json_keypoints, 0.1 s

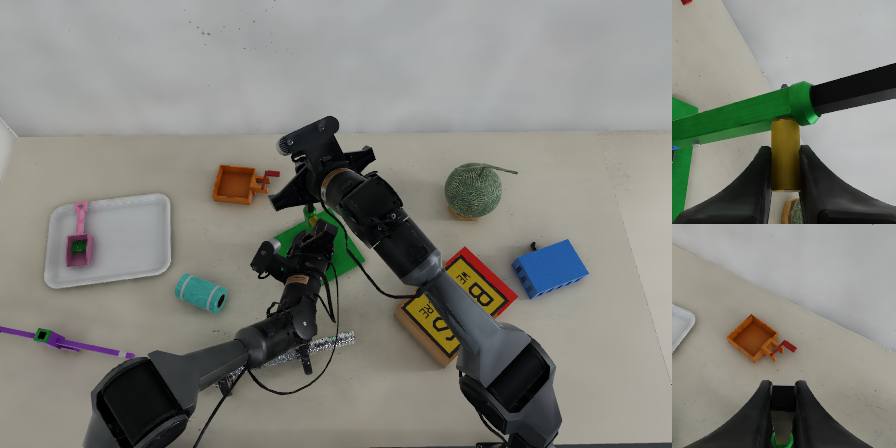R 425 29 361, 66 37 -65, 49 -87 1, 12. L 396 13 189, 91 -20 -36, 25 -43 87, 14. Camera -2 -7 1046, 43 -1 -90, -2 -100 0
{"right": {"points": [345.4, -15.6, 438.4, 417.1, 43.0, 360.4, 432.9, 15.2, 360.7]}, "left": {"points": [286.5, 37.3, 232.9, 399.9, 5.4, 204.4, 391.4, 20.3, 174.6]}}

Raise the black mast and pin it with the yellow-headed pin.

{"right": {"points": [345.4, -15.7, 438.3, 420.1, 37.7, 360.4, 430.0, 20.3, 360.5]}, "left": {"points": [289.2, 36.9, 232.6, 401.4, 9.4, 198.6, 396.5, 17.9, 181.2]}}
